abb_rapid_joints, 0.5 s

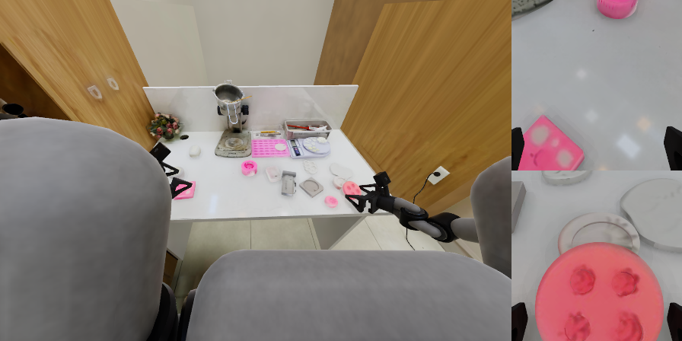R joints -31 82 -74 -91 61 -33 -17, 443 -345 22, 76 46 -46, 52 -85 0, 88. L joints -49 100 -76 -113 58 -11 -29, 414 315 137, 57 -55 -61, -69 -72 1, 89. Torso joints 560. Base. Camera 67 61 534, 70 0 -72, 0 -100 0
T_ROB_R: MoveAbsJ [-31.0,81.8,-73.5,-91.4,61.4,-33.0,-16.6], vmax, fine, tool0;
T_ROB_R: g_MoveTo 88.5;
T_ROB_L: MoveAbsJ [-49.4,100.3,-75.9,-113.0,58.3,-11.4,-28.7], vmax, fine, tool0;
T_ROB_L: g_MoveTo 89.1;
Set_torso [560.0];
Set_base [0.0,0.0,0.0];

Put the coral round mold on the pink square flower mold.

T_ROB_R: MoveAbsJ [-31.0,81.6,-73.3,-91.1,61.1,-32.6,-16.6], vmax, fine, tool0;
T_ROB_R: g_MoveTo 89.9;
Set_base [-0.1,-0.2,0.0];
